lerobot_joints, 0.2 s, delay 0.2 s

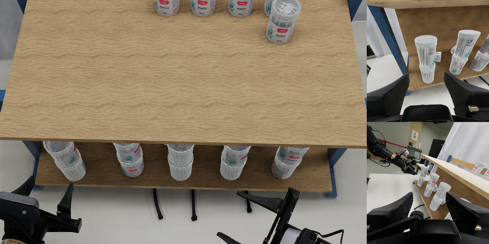R joints 25 61 -14 -47 -45 15, 205 -76 244, 54 83 -14, 82 -48 31, 68. L joints 5 70 -10 28 -36 -16, 298 257 166, 91 -21 -36, -23 -97 -3, 68. Camera 5 20 989, 45 -2 -89, -5 -100 0
{"right_j1.pos": 24.6, "right_j2.pos": 61.1, "right_j3.pos": -13.5, "right_j4.pos": -47.0, "right_j5.pos": -45.4, "right_j6.pos": 14.7, "right_grip.pos": 68, "left_j1.pos": 4.6, "left_j2.pos": 70.4, "left_j3.pos": -9.7, "left_j4.pos": 28.5, "left_j5.pos": -36.5, "left_j6.pos": -16.0, "left_grip.pos": 68}

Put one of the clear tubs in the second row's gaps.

{"right_j1.pos": 23.7, "right_j2.pos": 68.0, "right_j3.pos": -17.4, "right_j4.pos": -52.9, "right_j5.pos": -52.0, "right_j6.pos": 13.0, "right_grip.pos": 68, "left_j1.pos": 5.8, "left_j2.pos": 76.0, "left_j3.pos": -12.2, "left_j4.pos": 30.8, "left_j5.pos": -40.7, "left_j6.pos": -16.9, "left_grip.pos": 67}
